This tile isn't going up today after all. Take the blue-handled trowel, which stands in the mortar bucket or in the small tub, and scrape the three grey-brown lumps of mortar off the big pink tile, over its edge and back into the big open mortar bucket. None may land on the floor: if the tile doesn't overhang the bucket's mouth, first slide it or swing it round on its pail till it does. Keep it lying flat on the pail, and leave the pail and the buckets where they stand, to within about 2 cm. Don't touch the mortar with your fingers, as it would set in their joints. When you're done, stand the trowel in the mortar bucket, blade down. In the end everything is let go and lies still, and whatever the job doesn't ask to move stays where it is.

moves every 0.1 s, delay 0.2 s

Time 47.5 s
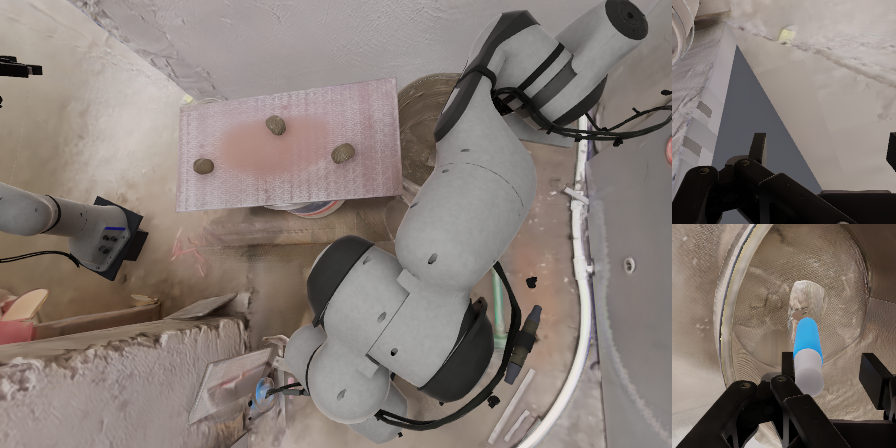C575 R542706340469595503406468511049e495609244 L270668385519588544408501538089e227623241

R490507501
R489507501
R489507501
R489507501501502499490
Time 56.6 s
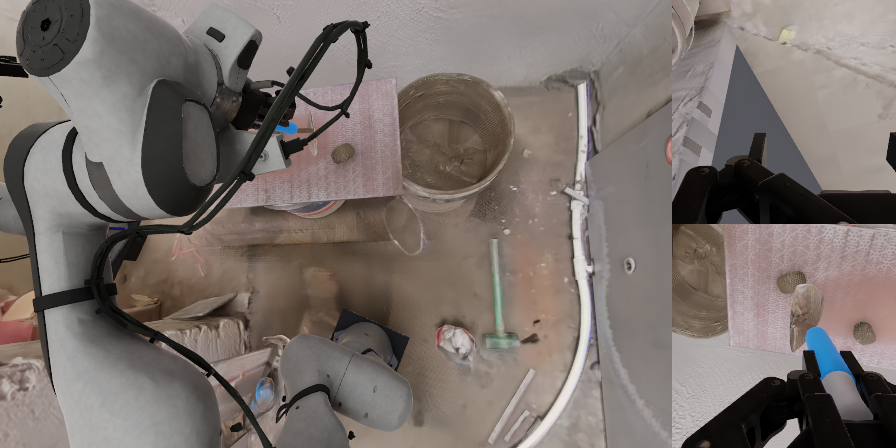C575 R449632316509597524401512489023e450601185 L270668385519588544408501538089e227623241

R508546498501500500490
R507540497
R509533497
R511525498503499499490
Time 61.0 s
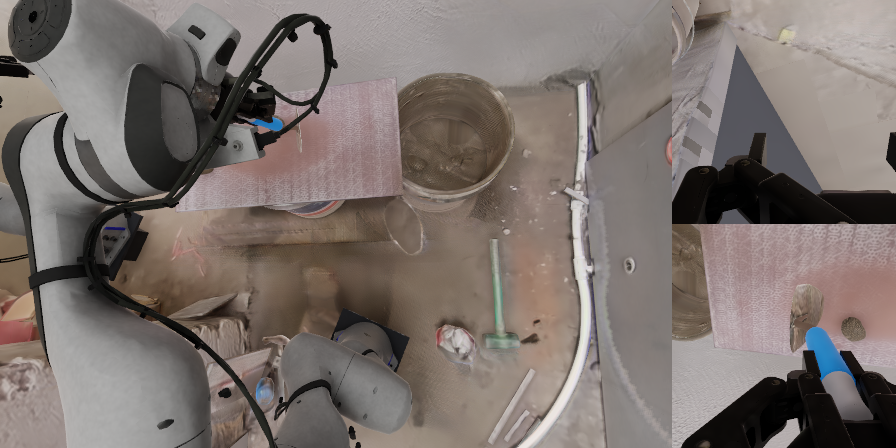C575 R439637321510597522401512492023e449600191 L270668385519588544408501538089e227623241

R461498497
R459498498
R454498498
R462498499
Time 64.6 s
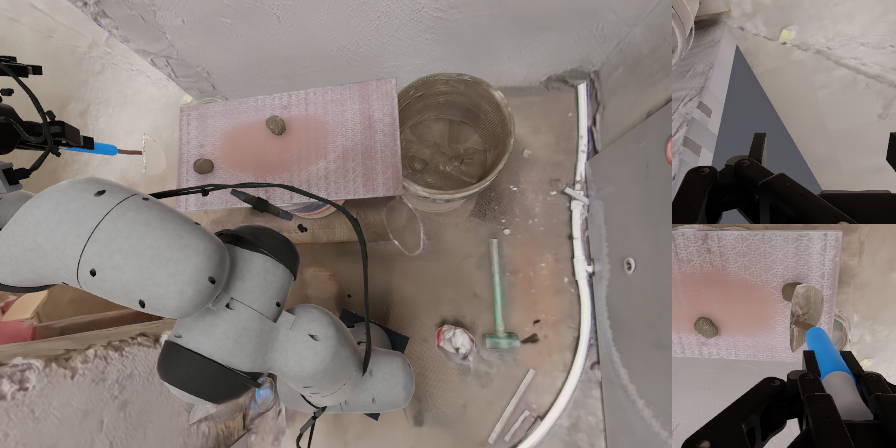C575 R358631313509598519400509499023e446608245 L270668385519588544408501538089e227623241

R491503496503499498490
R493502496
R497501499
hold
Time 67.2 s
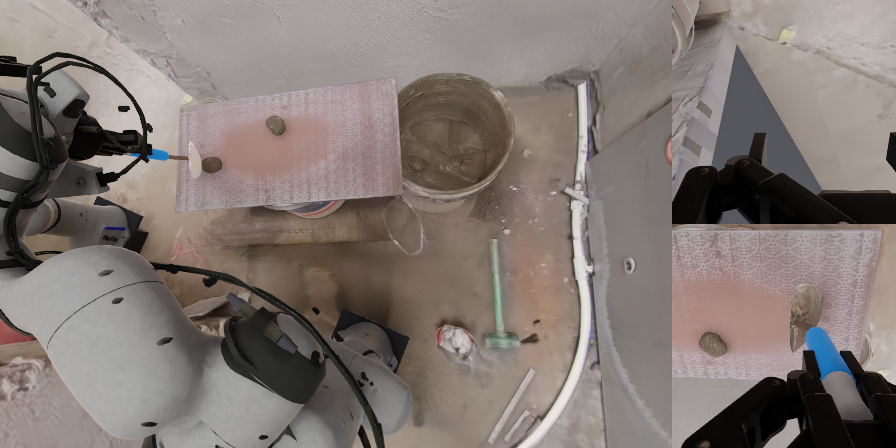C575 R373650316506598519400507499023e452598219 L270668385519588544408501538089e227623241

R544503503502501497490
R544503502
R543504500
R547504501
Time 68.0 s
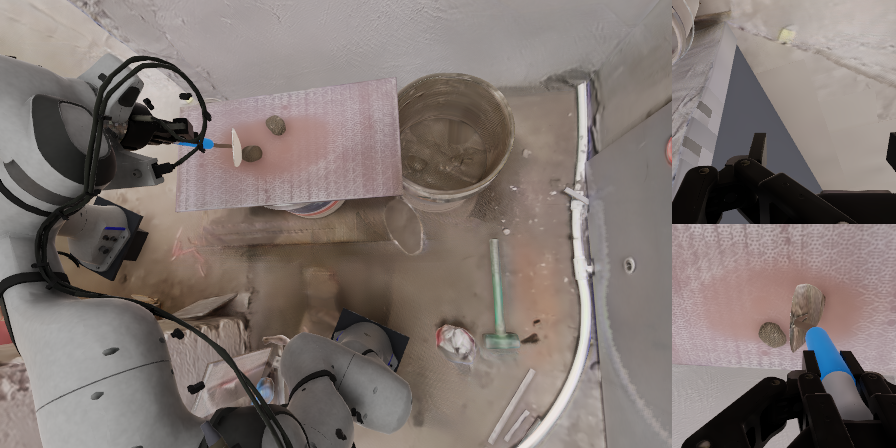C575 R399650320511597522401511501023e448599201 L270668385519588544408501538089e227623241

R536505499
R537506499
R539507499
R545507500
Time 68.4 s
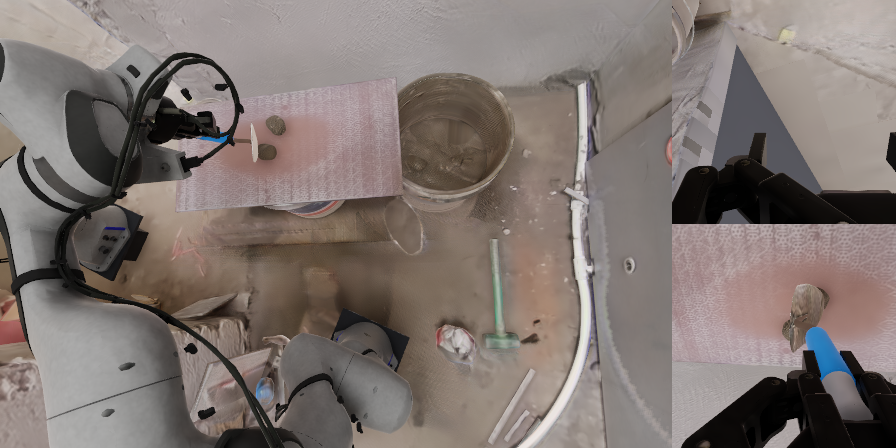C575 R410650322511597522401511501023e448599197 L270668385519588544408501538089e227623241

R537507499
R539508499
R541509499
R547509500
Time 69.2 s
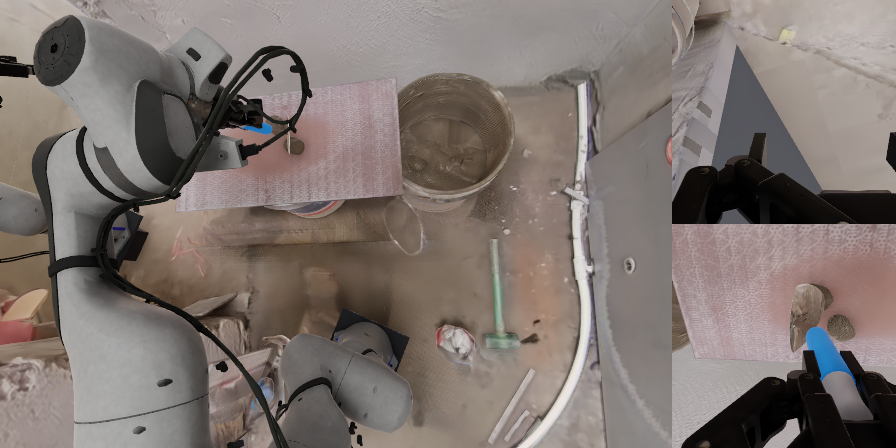C575 R431649325510597523400510500023e450599193 L270668385519588544408501538089e227623241

R543510500
R546511501
R549512501498500498490
R554512501498500498490
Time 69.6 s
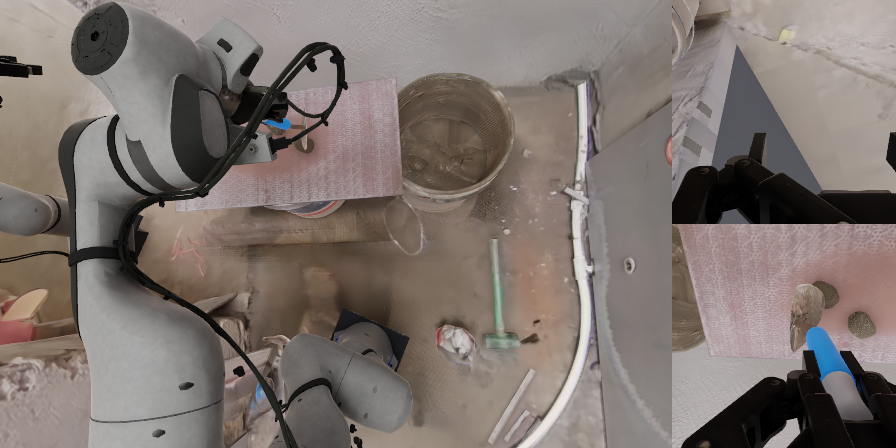C575 R441648327509597523400509500023e451599193 L270668385519588544408501538089e227623241

R541509501
R538505503
R538503505
R544503507
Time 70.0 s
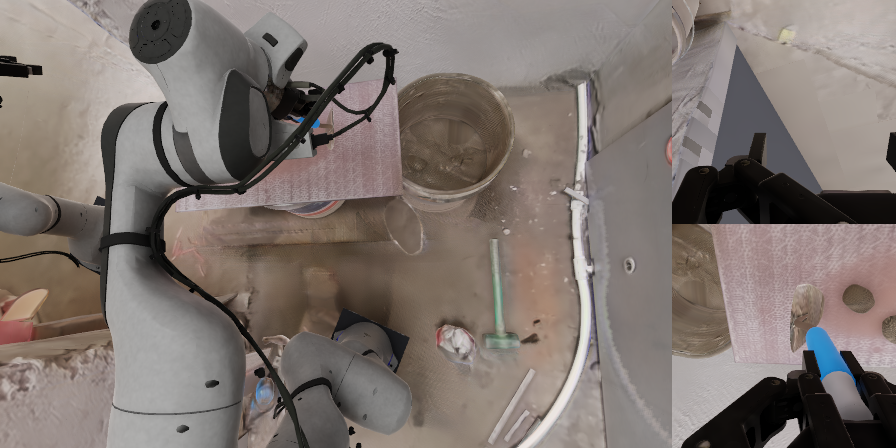C575 R456651327509597522400509501023e452599193 L270668385519588544408501538089e227623241

R535504506
R536505507
R538505508
R544505509
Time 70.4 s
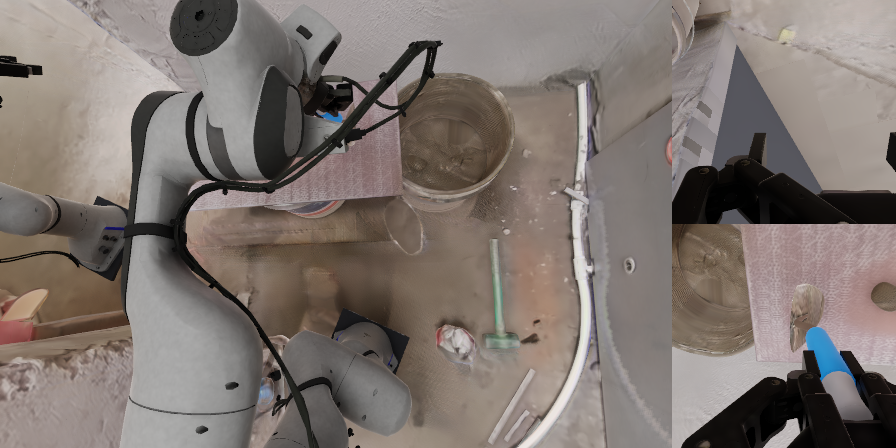C575 R467650328510597522400510501023e452598194 L270668385519588544408501538089e227623241

R535505508
R536504509
R538504511
R544502512
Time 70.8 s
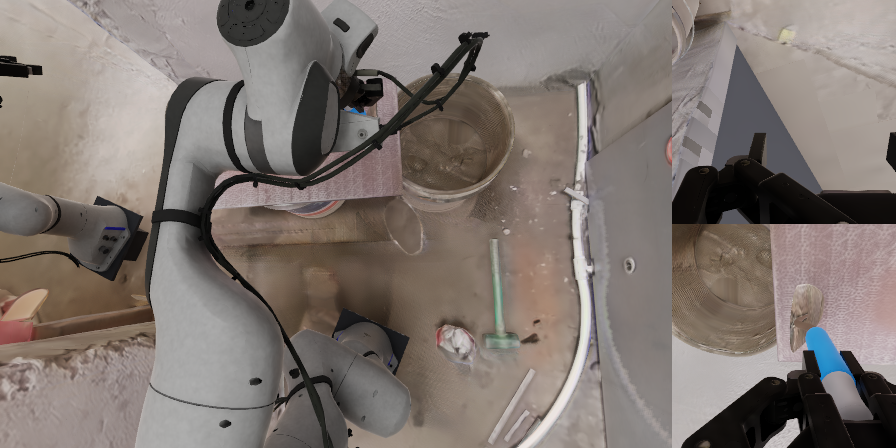C575 R478651330510597522400510501023e454598196 L270668385519588544408501538089e227623241

R534501511
R536501512
R538501513
R544500514
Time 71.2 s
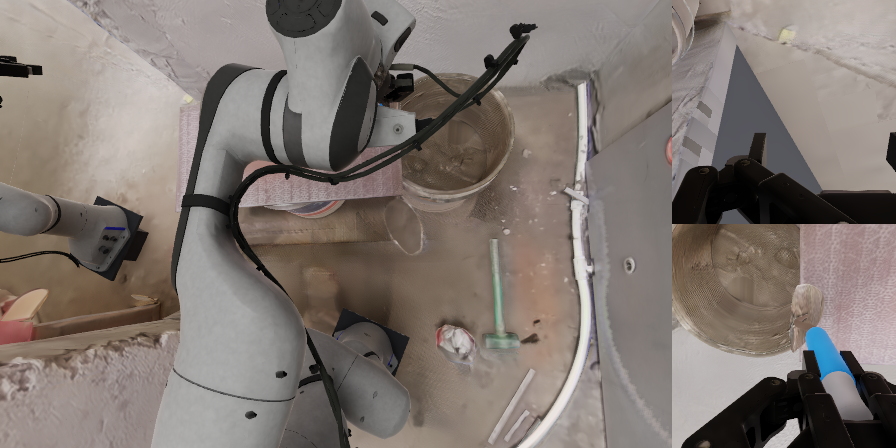C575 R489651331510597522401510501023e456597199 L270668385519588544408501538089e227623241

R535501512
R517479510
R499456508
R478457507499500499490
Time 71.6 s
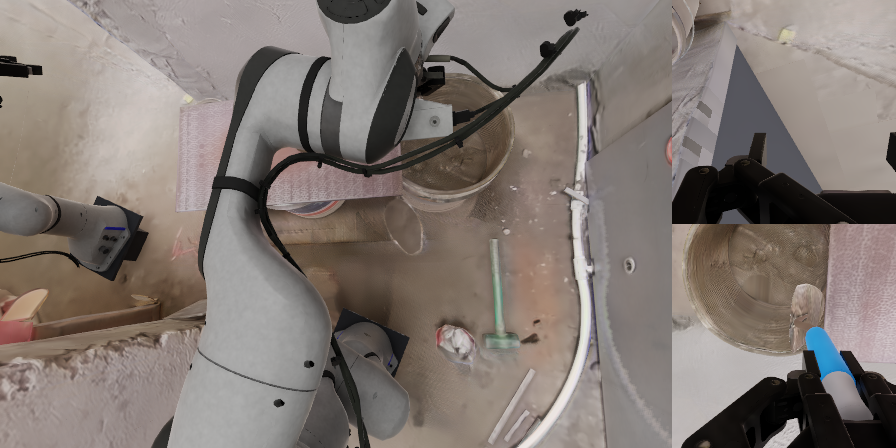C575 R500651332510597522401510502023e458596202 L270668385519588544408501538089e227623241

R463468507498502499490
R454485507497504500490
R450495506497505500490
R450498505497506500490
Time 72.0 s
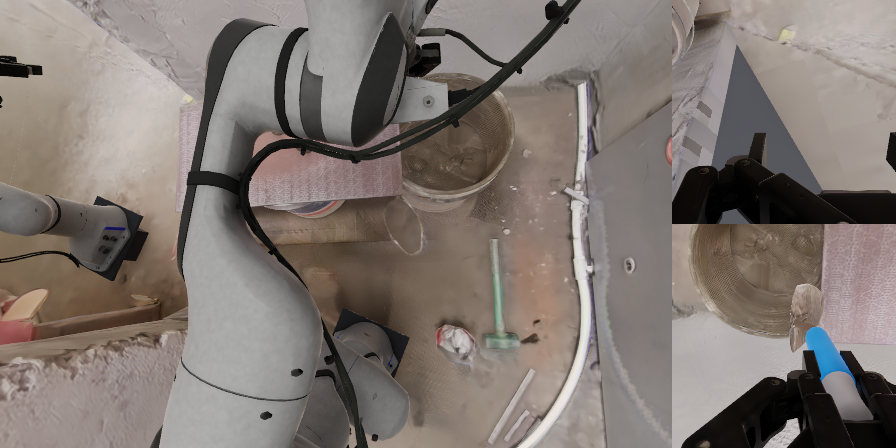C575 R495640334511596524401511502023e459596203 L270668385519588544408501538089e227623241

R452498504497506500490
R452497503498506500490
R453496503498506500490
R453496503498506500490
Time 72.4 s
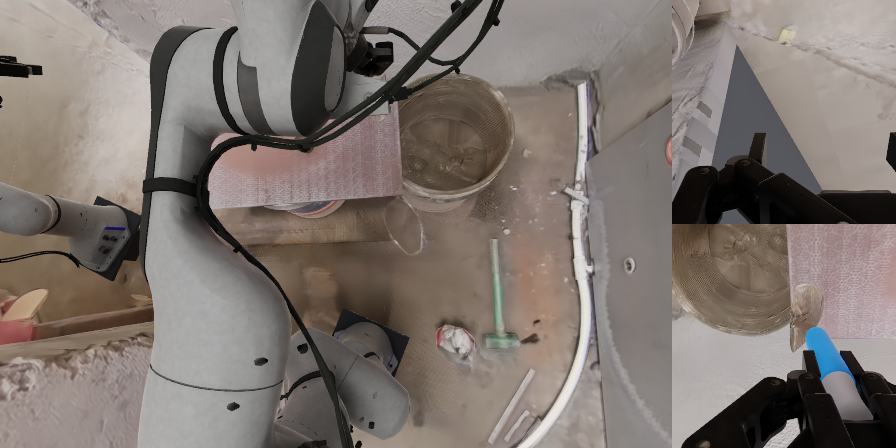C575 R480639336512597523401511506023e457597204 L270668385519588544408501538089e227623241

R453495503498507500490
R452496504497507500490
R453496505497506500490
R452497506497506500490
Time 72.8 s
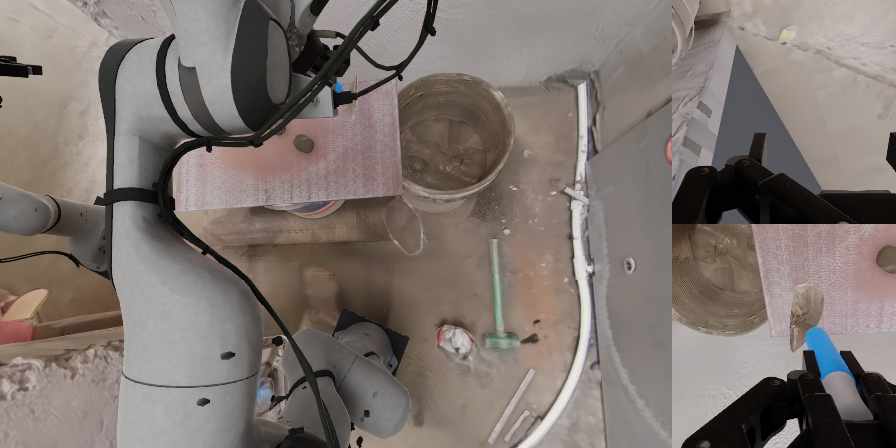C575 R466637337513597523401511511023e455597204 L270668385519588544408501538089e227623241

R452497508497506501490
R453497508497506501490
R452497509497506501490
R452497509498506501490
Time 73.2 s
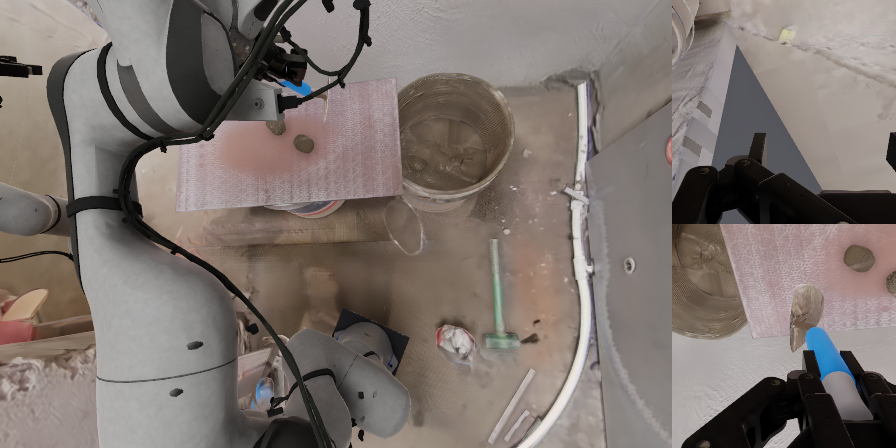C575 R451636337515596522402511516023e454597206 L270668385519588544408501538089e227623241

R454497509498506501490
R466497507497505501490
R471497506497504502490
R476497506497504502490
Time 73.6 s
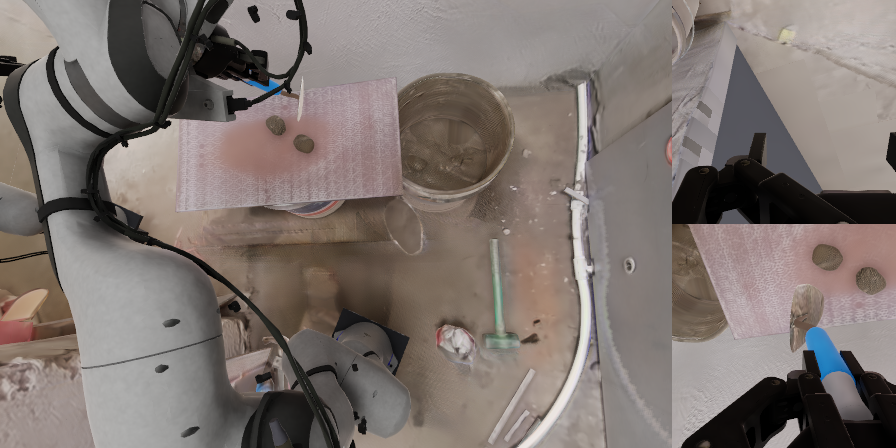C575 R437635338516596522403512521023e454597210 L270668385519588544408501538089e227623241

R477498506497503502490
R479499505497503501490
R481499504497502501490
R484499503497502501490
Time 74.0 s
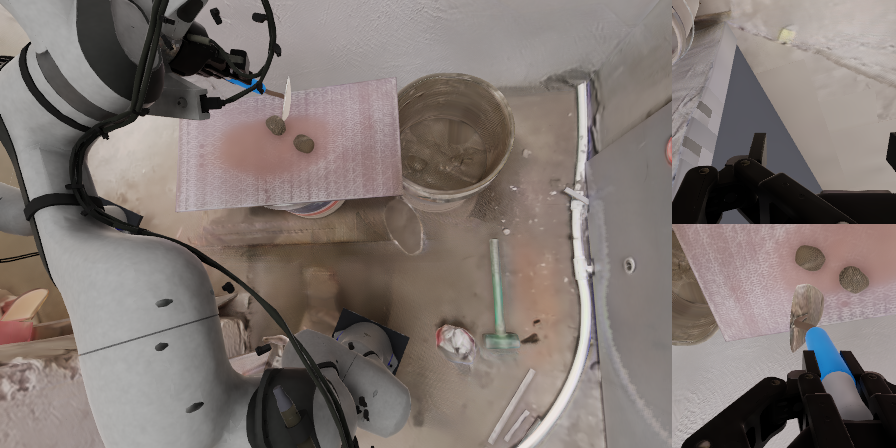C575 R431634339516596521403511524023e455597214 L270668385519588544408501538089e227623241

R486499503497502501490
R487499502497502501490
R487499502498502501490
R487499502498502502490
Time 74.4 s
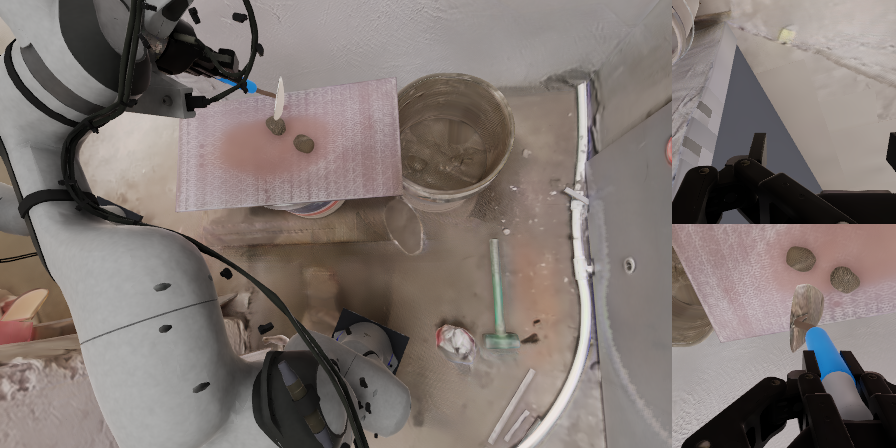C575 R427634340517596520404512525023e456597217 L270668385519588544408501538089e227623241

R490500501498502501490
R493500500497501501490
R495500500497501501490
R496500500497501501490
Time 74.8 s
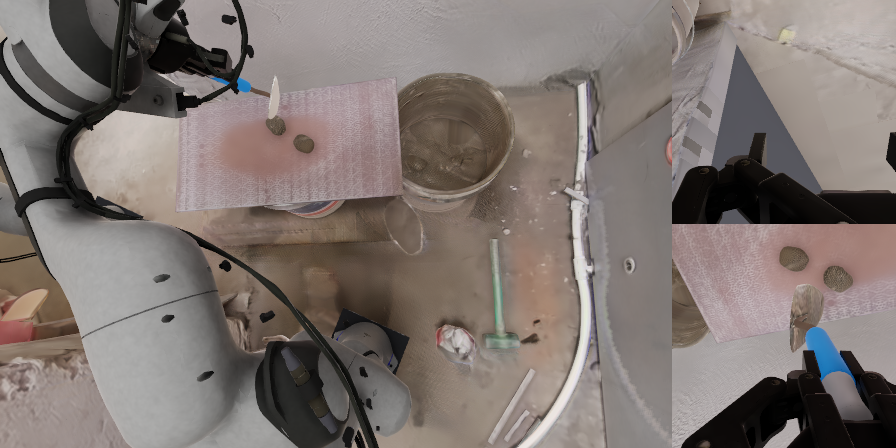C575 R424634340517596521404511526023e457597219 L270668385519588544408501538089e227623241

R497500500
R497500499
R497501500
R498500500
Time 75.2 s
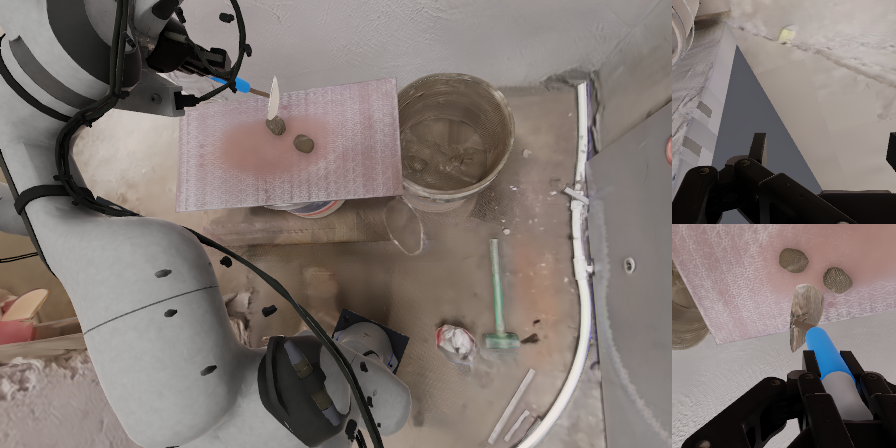C575 R424634340517597519404511526023e457597220 L270668385519588544408501538089e227623241

R499500501
hold
hold
hold
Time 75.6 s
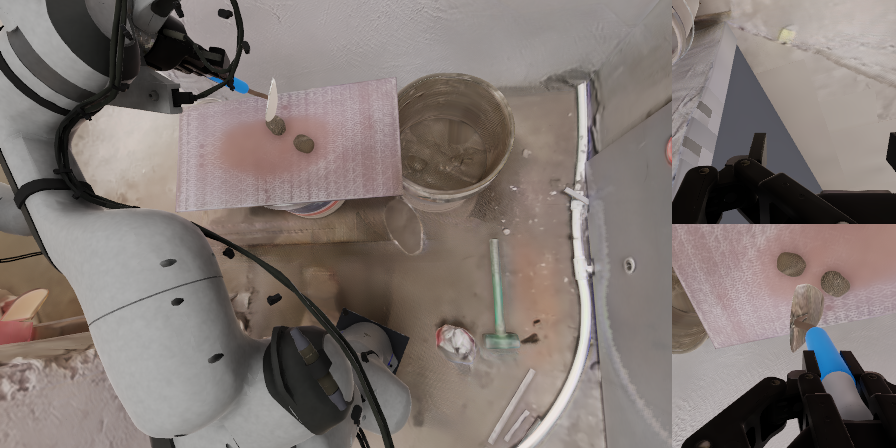C575 R423634340516597518404511527023e458598222 L270668385519588544408501538089e227623241

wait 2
R501500484500492499490
R502499469500484499490
R503499469500485499490
R506498460501483498490
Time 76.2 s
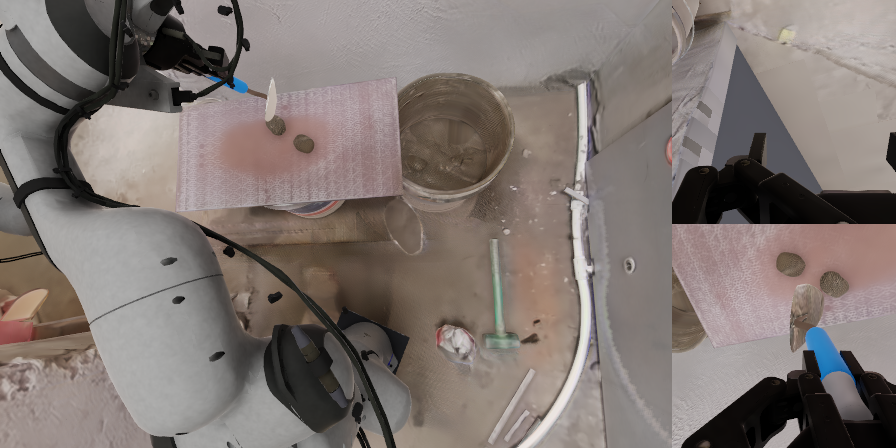C575 R422634340515597517403511523023e457598221 L270668385519588544408501538089e227623241

R507499456502480498490
R506502465502483499490
R508518477503489500490
R509534489504494501490
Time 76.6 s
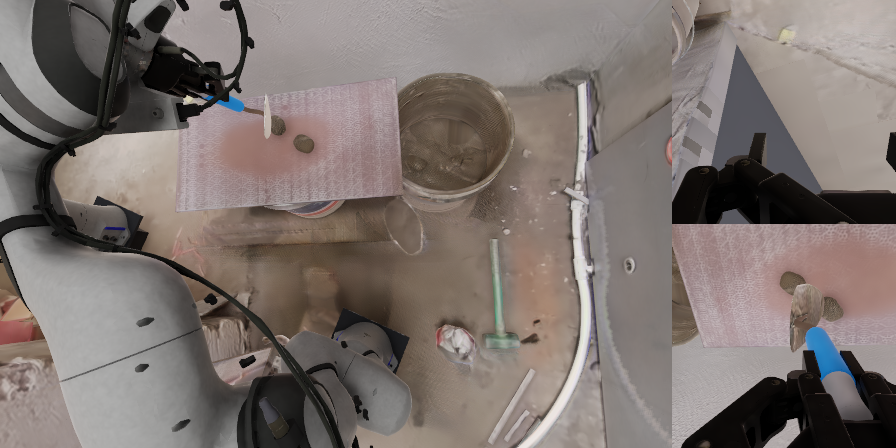C575 R422632329514598517401513505023e454597210 L270668385519588544408501538089e227623241

R509537496503497502490
R510543499502498502490
R509545499502499503490
R507537499503499503490
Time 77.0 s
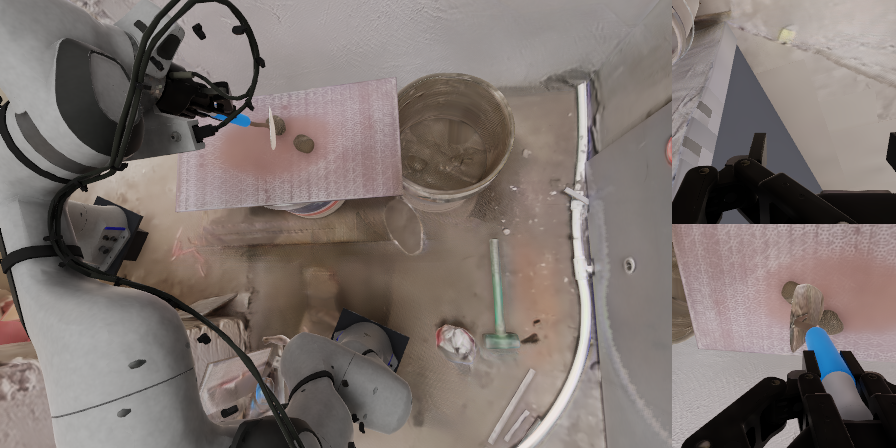C575 R423639325514597519401515500023e451598201 L270668385519588544408501538089e227623241

R508528498503499503490
R509519497503499502490
R510515497503499502490
R510514498503499503490
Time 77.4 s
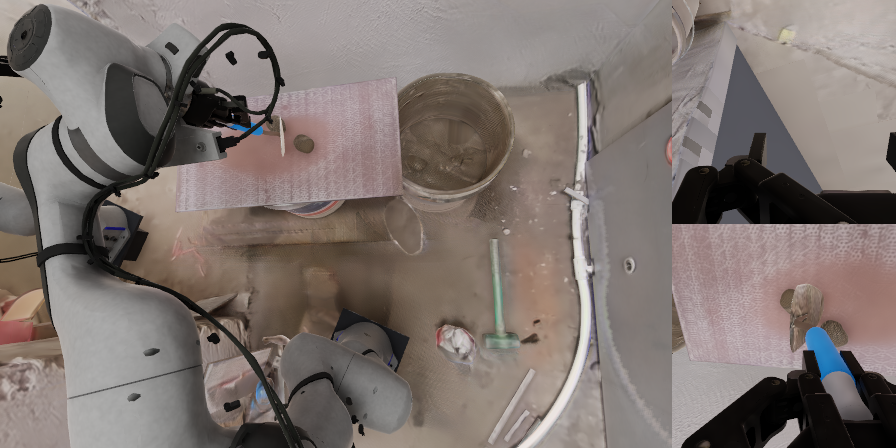C575 R425650326514597518401515499023e450598200 L270668385519588544408501538089e227623241

R522510499503499503490
R534508501503499503490
R547508503502499502490
R556508504
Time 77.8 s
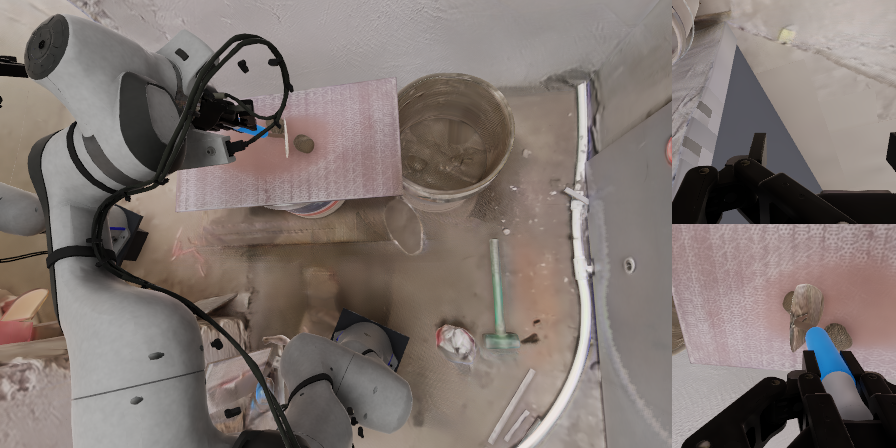C575 R427652326514597519401514499023e450598198 L270668385519588544408501538089e227623241

R560508503
R548509501
R551509501
R555509501503500498490
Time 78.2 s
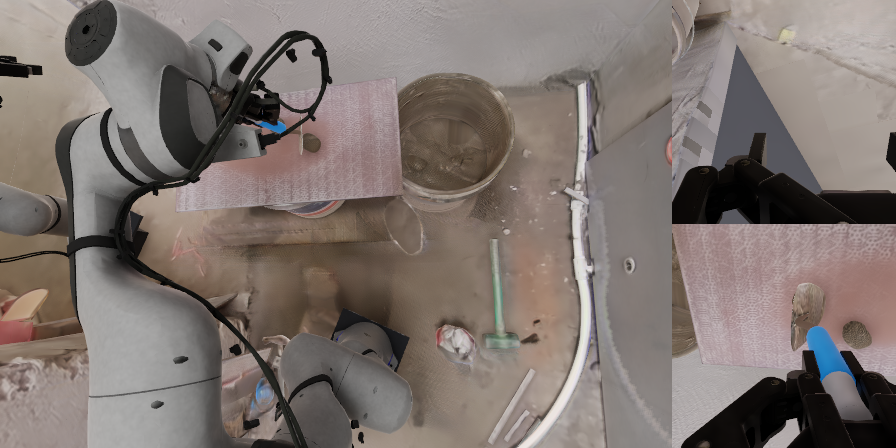C575 R438652328511598519401511499023e451598197 L270668385519588544408501538089e227623241

R564509501503500497490
R556509500502501497490
R559509500502501497490
R560509500502500496490
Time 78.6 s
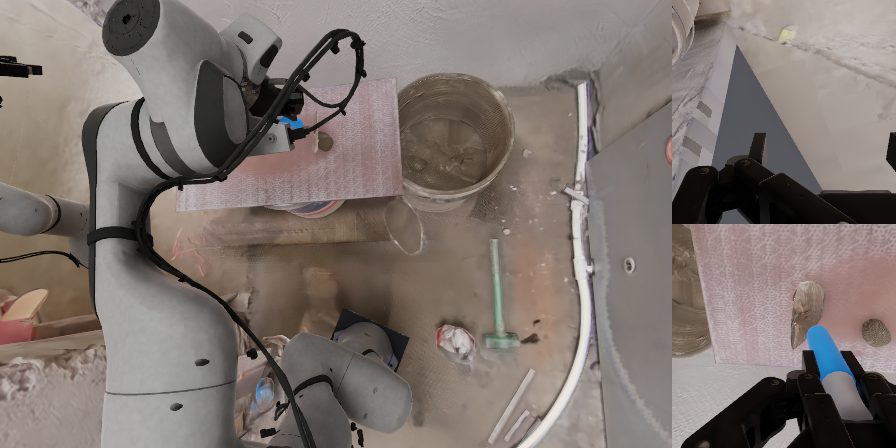C575 R447652329509598519400509498023e452598197 L270668385519588544408501538089e227623241

R567509501502500496490
R556510500502500496490
R558510500502500496490
R559510500501500496490
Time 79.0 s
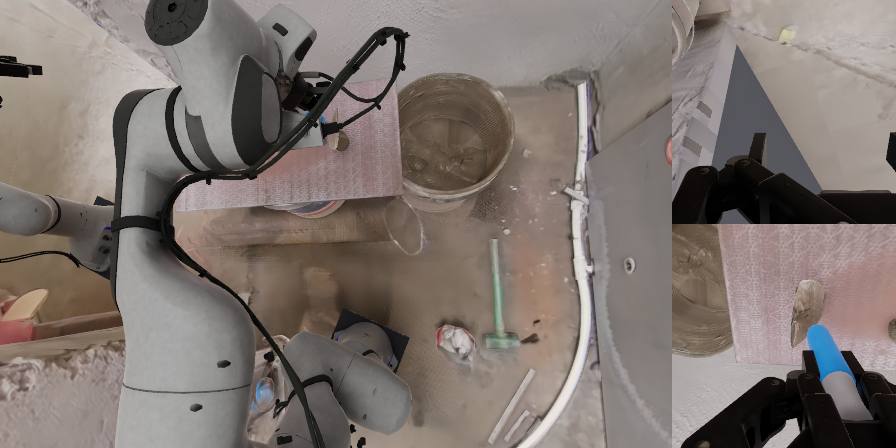C575 R459652330509598520400509499023e453598197 L270668385519588544408501538089e227623241

R566510501501500496490
R556510501501500496490
R557511502501500496490
R559511503501500496490
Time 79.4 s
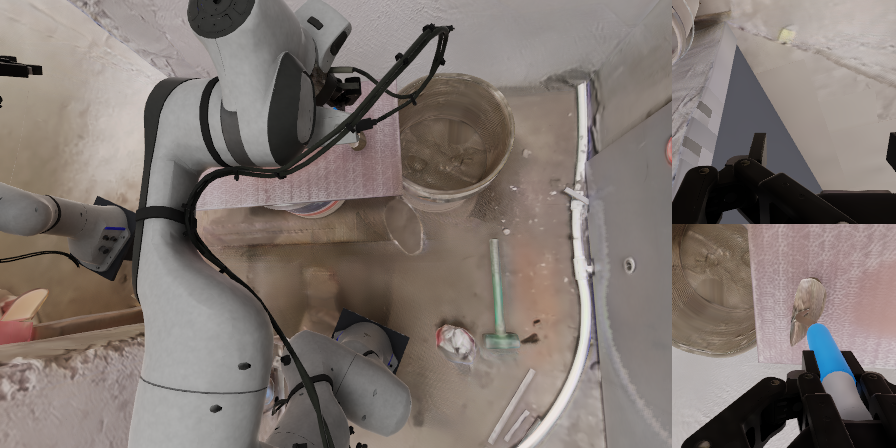C575 R470652331509598520400509499023e454597198 L270668385519588544408501538089e227623241

R568511504501500496490
R560511504501500496490
R500500500500500500490
R500500500
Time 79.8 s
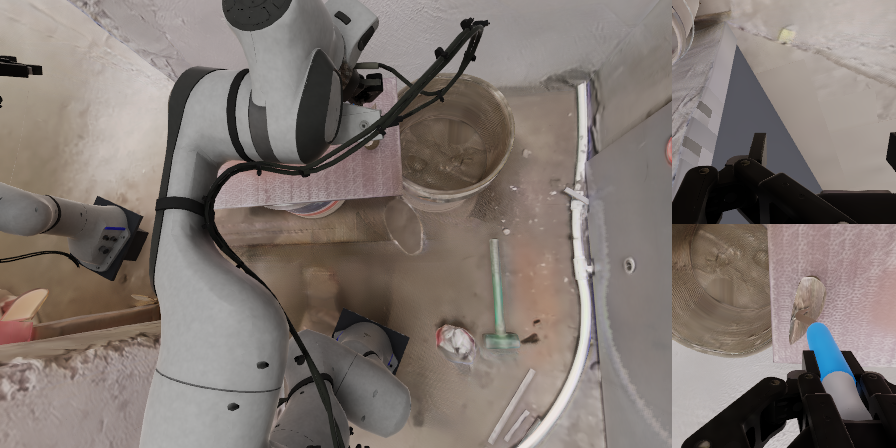C575 R477651331509598520400509499023e455597199 L270668385519588544408501538089e227623241

R493500500
R496500499
hold
R501500498
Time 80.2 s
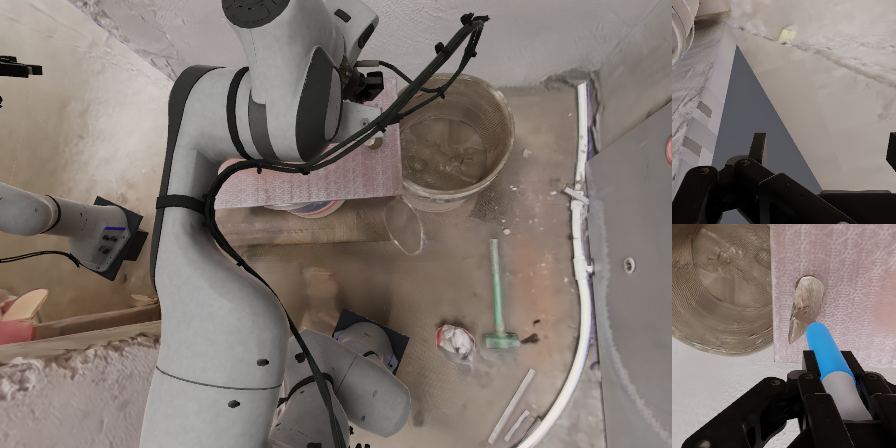C575 R477651332509598520400510498023e455597199 L270668385519588544408501538089e227623241

R501500498
R491501493501499496490
R480501488502497491490
R471501484503495487490
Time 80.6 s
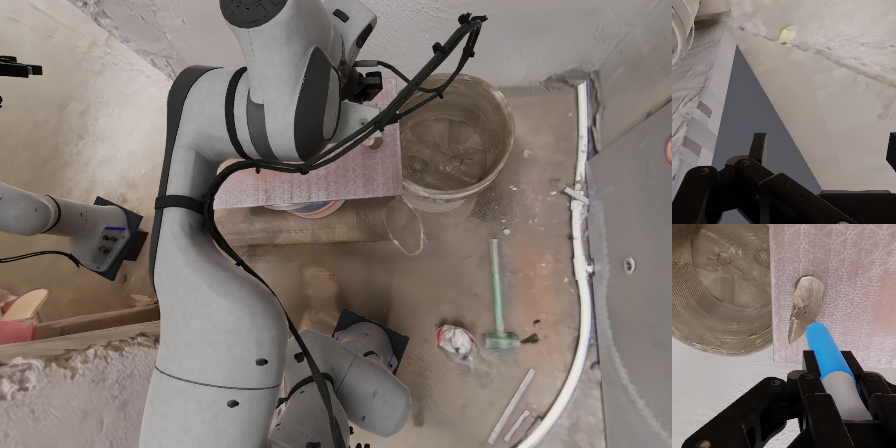C575 R476651332509598520400510498023e455597199 L270668385519588544408501538089e227623241

R466501479504494484490
R466501477505493483490
R470501478505493482490
R488504485505496487490
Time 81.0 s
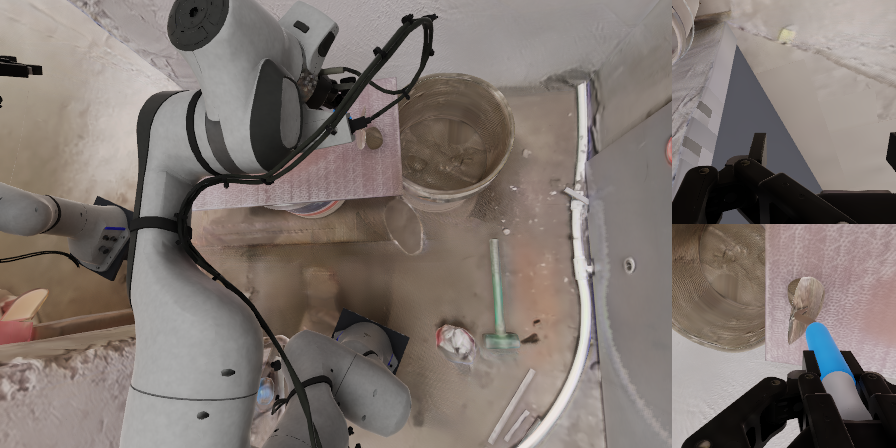C575 R467651329518596521402520493023e452598195 L270668385519588544408501538089e227623241

R505508492505498492490
R527507498504499496490
R540506502503499497490
R548504504503499498490
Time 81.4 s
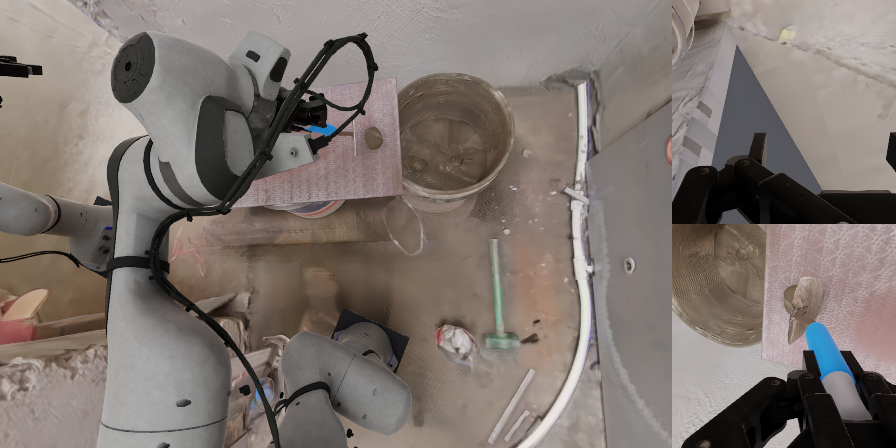C575 R461652324528593524405531490023e448601188 L270668385519588544408501538089e227623241

R551504504502498498490
R552504504502498498490
R552504504501497497490
R551505505501497497490
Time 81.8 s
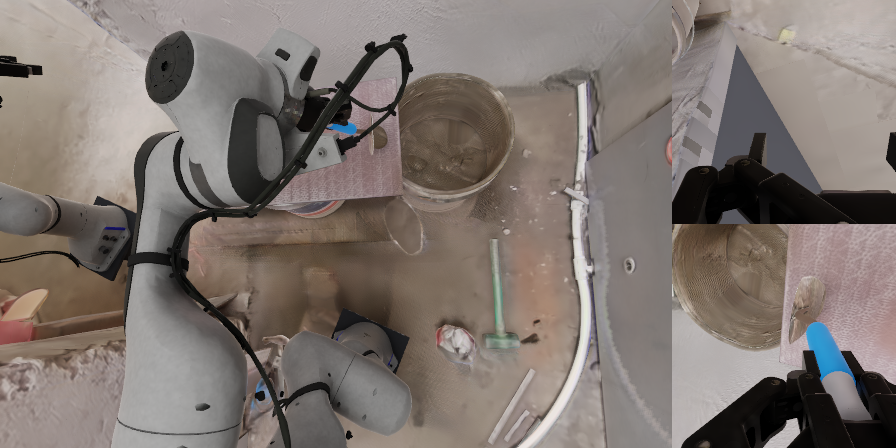C575 R471652324528593525405531492023e449601188 L270668385519588544408501538089e227623241

R551505505501497497490
R537483505501497498490
R523461504501498498490
R498461507501498498490
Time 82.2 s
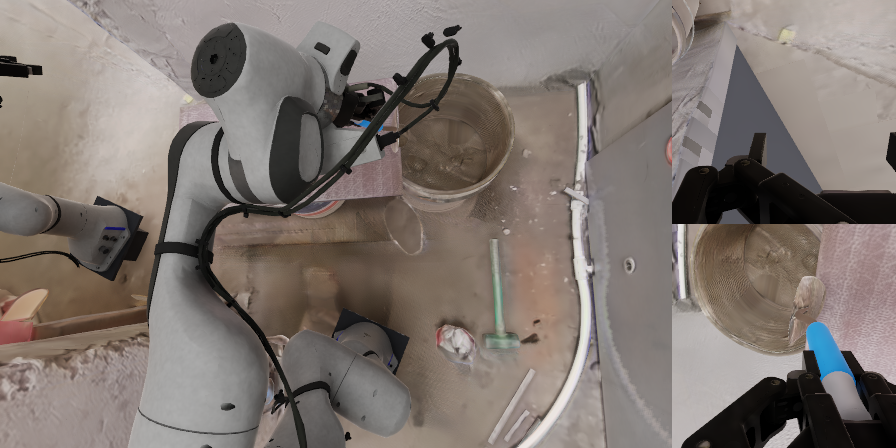C575 R484652325528593525405531491023e450600189 L270668385519588544408501538089e227623241

R476468509
R463482511500499498490
R456491512
R454495513
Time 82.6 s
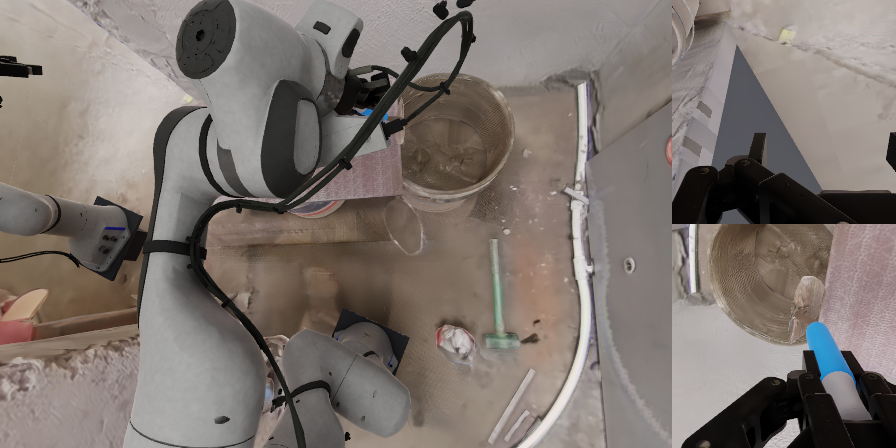C575 R483643325529592526406533491023e450600190 L270668385519588544408501538089e227623241

R456495513500501500490
R456494514
R456493514500502501490
R456493514
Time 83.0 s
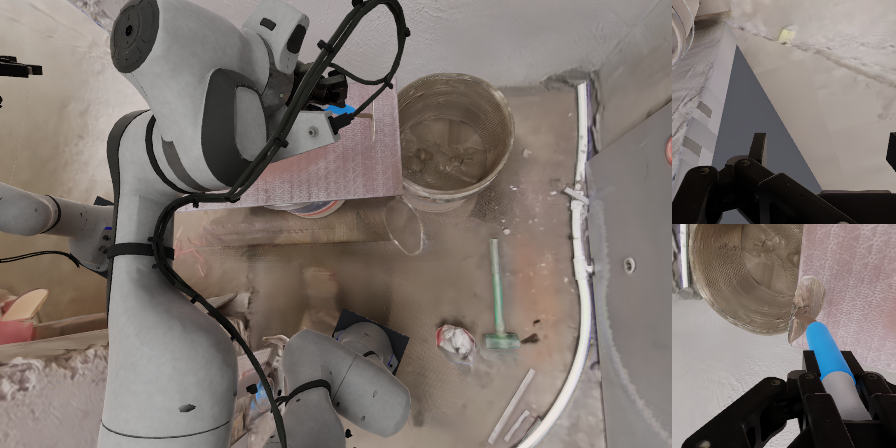C575 R469641327531592526406534492023e448600191 L270668385519588544408501538089e227623241

R456492514
R456492514500501500490
R457492514
R456492515500502500490
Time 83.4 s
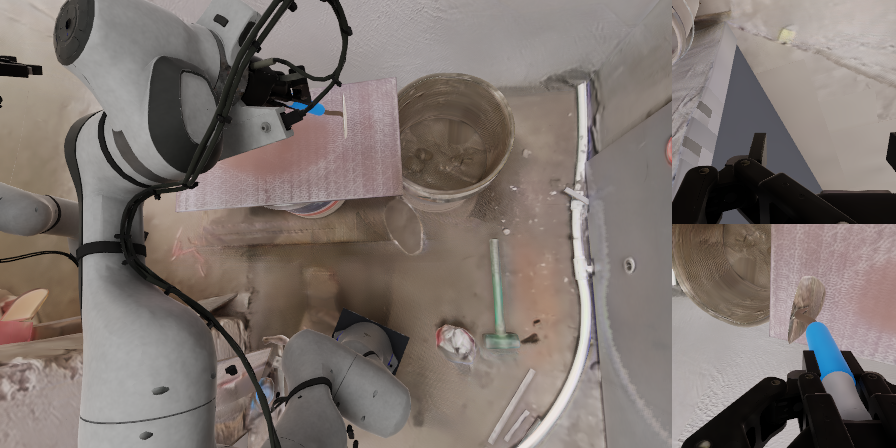C575 R455640330530592525406533493023e448599195 L270668385519588544408501538089e227623241

R456492516
R457492516
R457492517500502500490
R457492517
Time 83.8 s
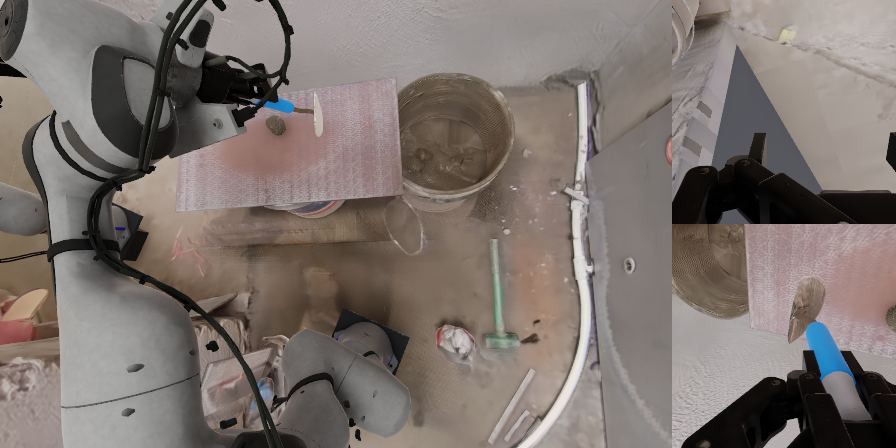C575 R440639331531592525406533495023e449598200 L270668385519588544408501538089e227623241

R457492517
R457492517500501501490
R456492517500502501490
R456492517
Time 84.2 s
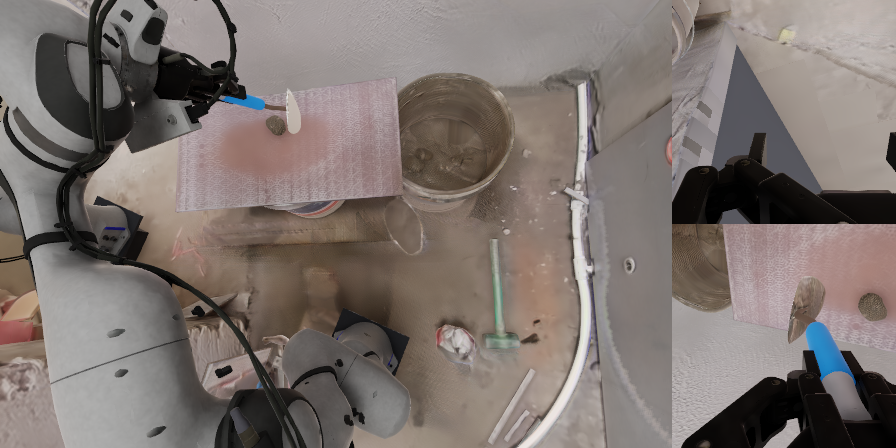C575 R426638334533591525406534497023e451598209 L270668385519588544408501538089e227623241

R454492518499501503490
R452493518499501504490
R453495518498501505490
R461499515497500505490
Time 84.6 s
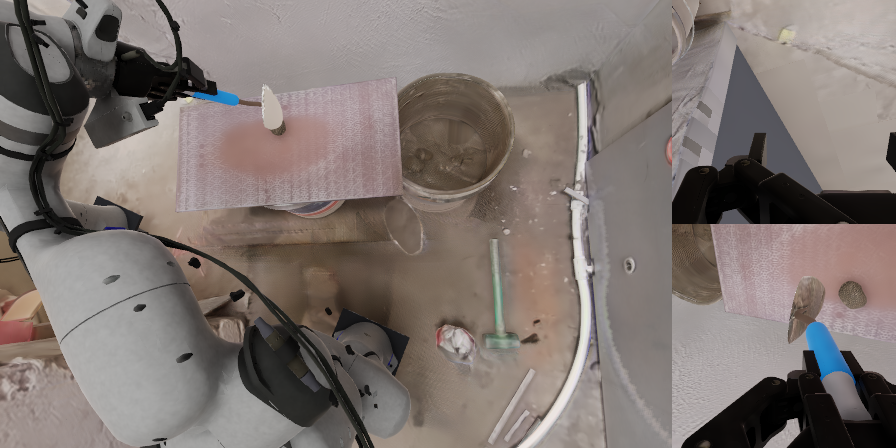C575 R414635336536590525407537500023e455598222 L270668385519588544408501538089e227623241

R465502513497499505490
R468502511497499504490
R470500508498499503490
R472499506
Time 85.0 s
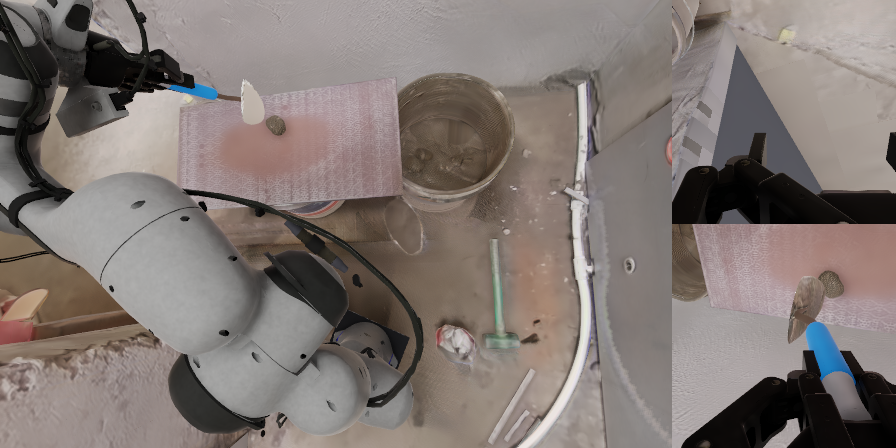C575 R404634339534591524406535502023e458603238 L270668385519588544408501538089e227623241

R475499505
R479499504
R481499503
R483499503
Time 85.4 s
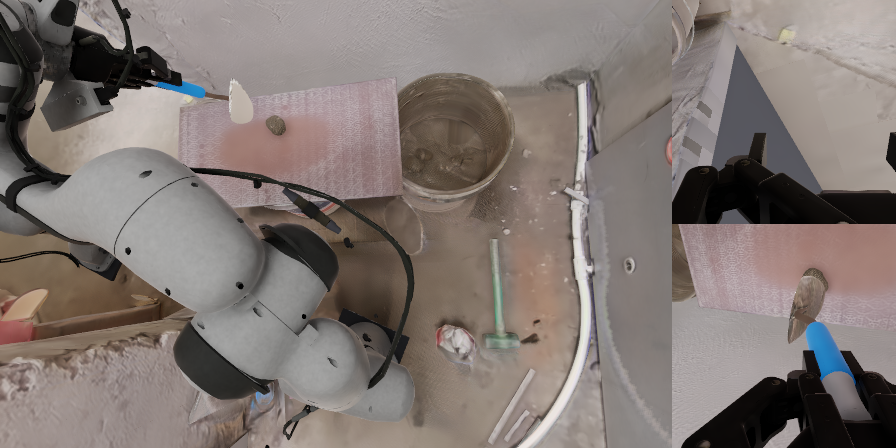C575 R398634341533592523406533502023e455606246 L270668385519588544408501538089e227623241

R483499503
R483500503
R486500502
R488501501
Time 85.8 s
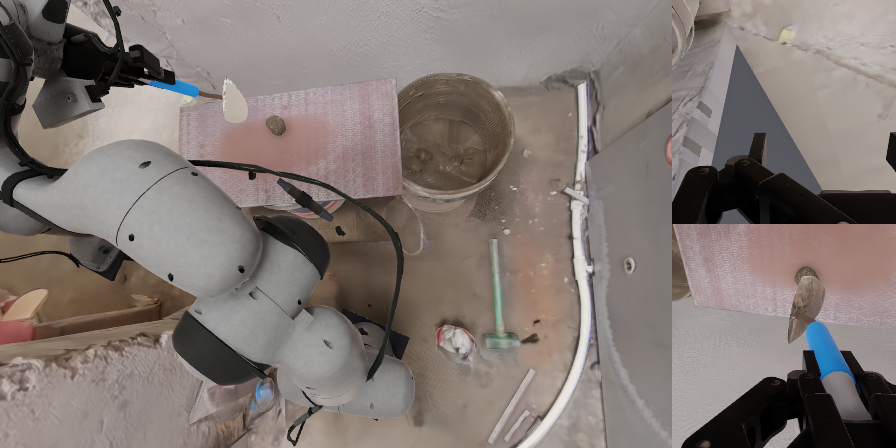C575 R395633341532592522405533502023e453609249 L270668385519588544408501538089e227623241

R491500501
R493500500
R493500500
R493500500
